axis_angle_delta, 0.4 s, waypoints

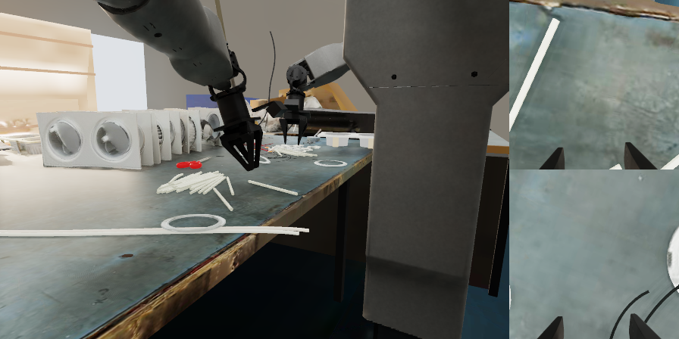R 430 -302 70, -11 33 -94, 93 36 2, 39. L 322 87 66, -34 -6 -94, -21 98 1, 35. Camera -71 665 196, 54 -82 -20, -83 -55 0

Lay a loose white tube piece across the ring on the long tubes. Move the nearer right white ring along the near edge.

right position: -6.1 -4.9 -0.2; rotation: -0.32 0.65 -0.68 1.2; gripper: 4.0
left position: -0.1 -5.8 0.2; rotation: -0.02 0.02 -1.00 27.3; gripper: 3.6
